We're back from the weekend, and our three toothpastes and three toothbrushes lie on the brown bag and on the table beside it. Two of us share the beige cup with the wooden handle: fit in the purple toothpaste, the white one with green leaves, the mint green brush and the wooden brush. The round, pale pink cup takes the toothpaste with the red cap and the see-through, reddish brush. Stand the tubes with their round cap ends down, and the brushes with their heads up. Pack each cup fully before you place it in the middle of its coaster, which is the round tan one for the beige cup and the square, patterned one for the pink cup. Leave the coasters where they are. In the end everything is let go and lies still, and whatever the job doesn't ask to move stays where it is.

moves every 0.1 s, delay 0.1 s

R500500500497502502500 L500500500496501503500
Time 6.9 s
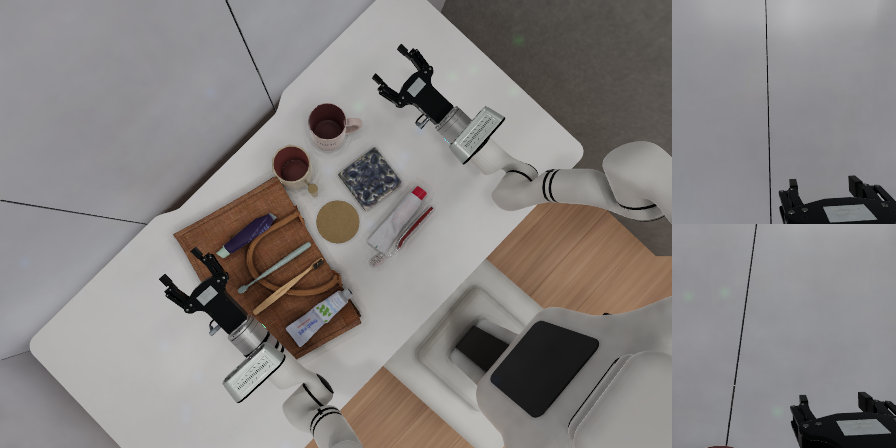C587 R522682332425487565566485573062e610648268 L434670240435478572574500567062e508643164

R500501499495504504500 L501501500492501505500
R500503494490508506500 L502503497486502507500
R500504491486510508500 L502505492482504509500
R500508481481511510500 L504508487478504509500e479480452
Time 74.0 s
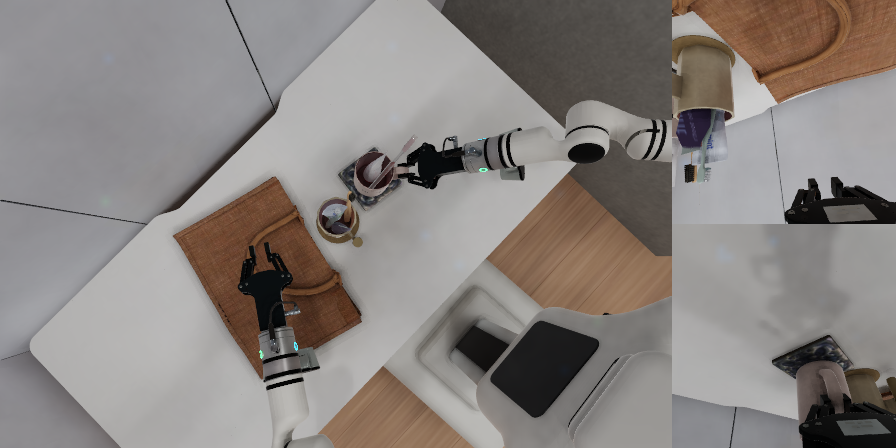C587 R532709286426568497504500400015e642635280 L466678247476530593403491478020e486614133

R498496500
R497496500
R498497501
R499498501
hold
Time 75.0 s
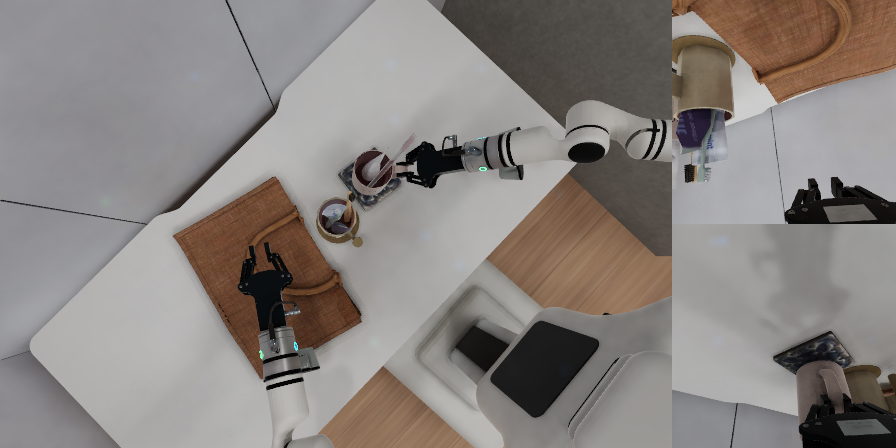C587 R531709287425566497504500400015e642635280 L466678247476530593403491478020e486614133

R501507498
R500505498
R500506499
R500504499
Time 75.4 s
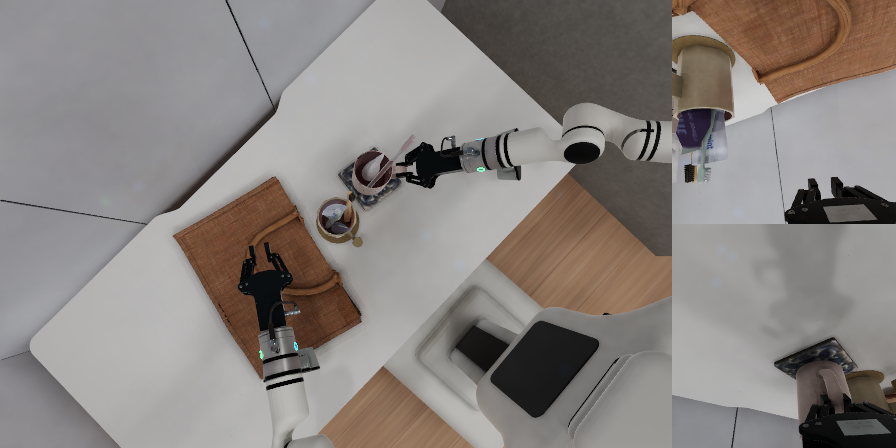C587 R531711287425567497504500400015e642636280 L466678247476530593403491478020e486614133

R500502499
R500501498
R500502498
R500502498
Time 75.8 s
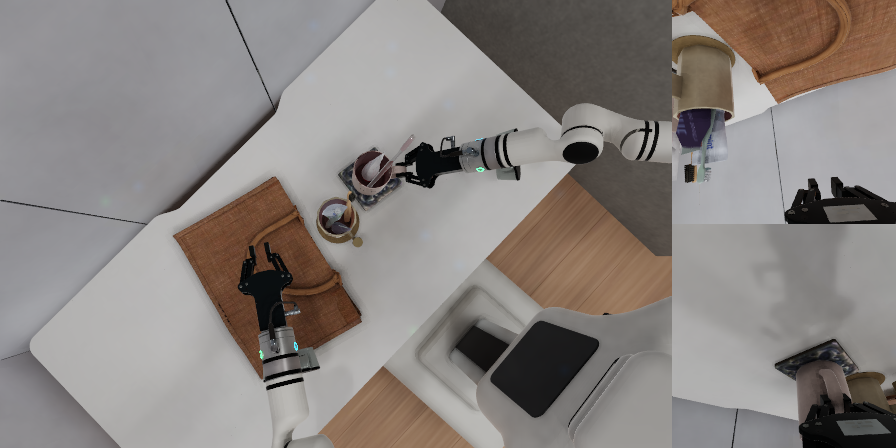C587 R531712287425567497504500400015e641636280 L466678247476530593403491478020e486614133

R500501498
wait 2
R500501499500500500514
R500501499500500500512
R501501500500500500508
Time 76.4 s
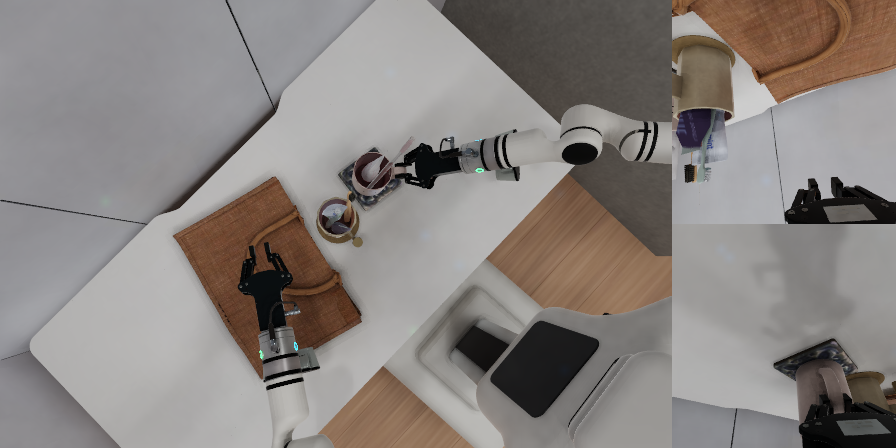C587 R530712287425566497504500400025e641636280 L466678247476530593403491478020e486614133

hold
R502501500
R502502500
R509494501
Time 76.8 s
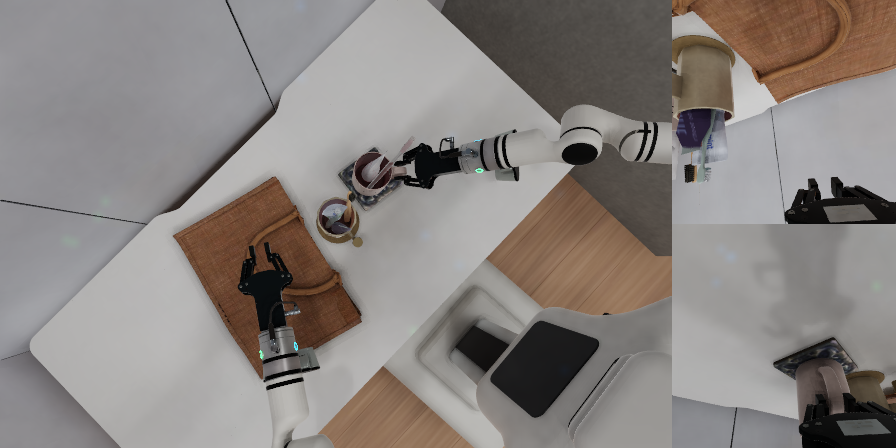C587 R530712286425566497504500400025e642635280 L466678247476530593403491478020e486614133

R517487502
R522481504
R523478504
R523472503
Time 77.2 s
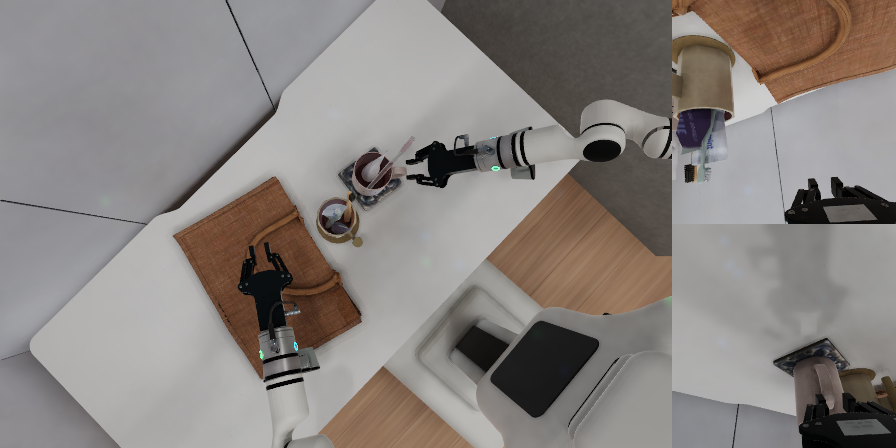C587 R537706286425566497504500400025e648631280 L466678247476530593403491478020e486614133

R523467503
R517472503
R511480503
R505490501
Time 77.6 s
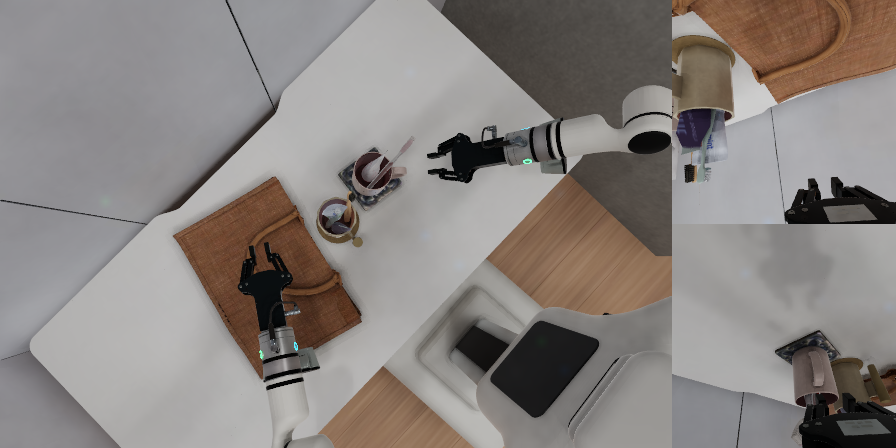C587 R545694287425566497504500400025e657623281 L466678247476530593403491478020e486614133

R502496501
hold
hold
hold
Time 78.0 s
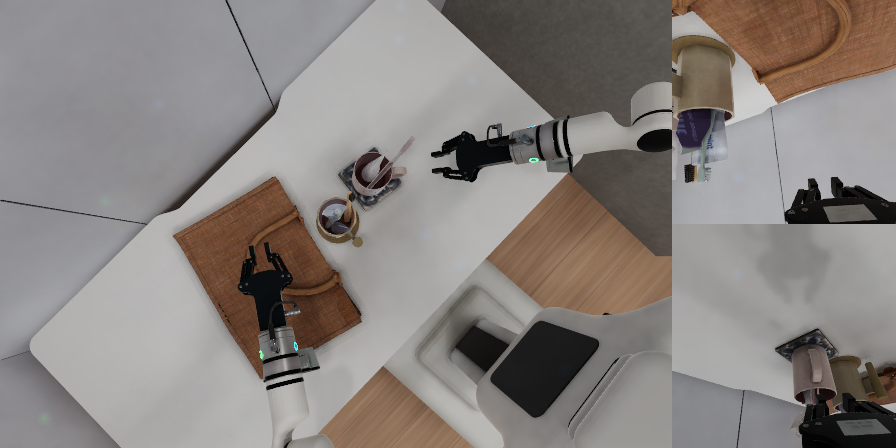C587 R546693287425566497504500400025e658622281 L466678247476530593403491478020e486614133

hold
hold
hold
hold
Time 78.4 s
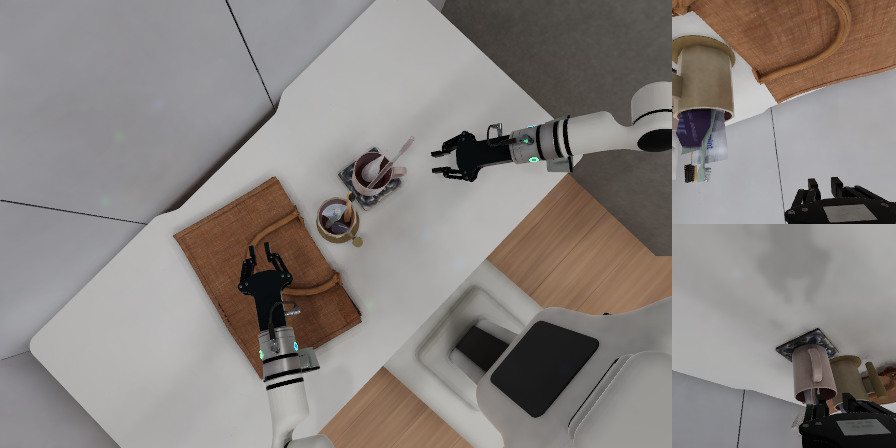C587 R546693287425566497504500400025e658622281 L466678247476530593403491478020e486614133

hold
hold
hold
hold
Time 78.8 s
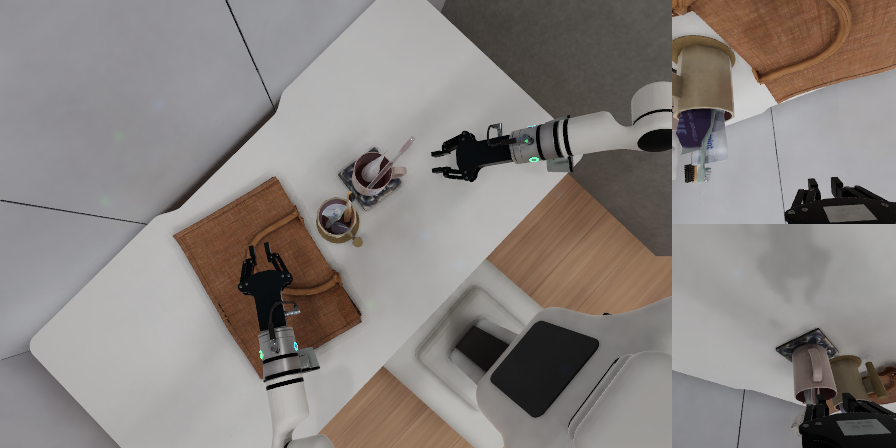C587 R546693287425566497504500400025e658622281 L466678247476530593403491478020e486614133

hold
hold
hold
hold
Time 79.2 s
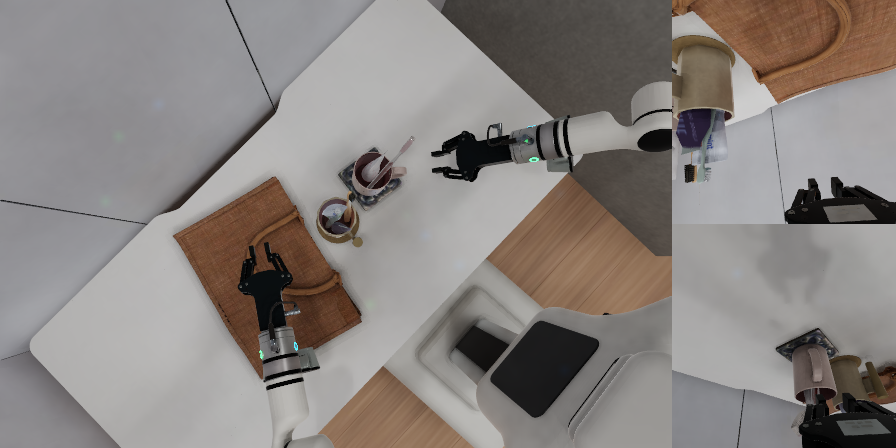C587 R546693287425566497504500400025e658622281 L466678247476530593403491478020e486614133

done
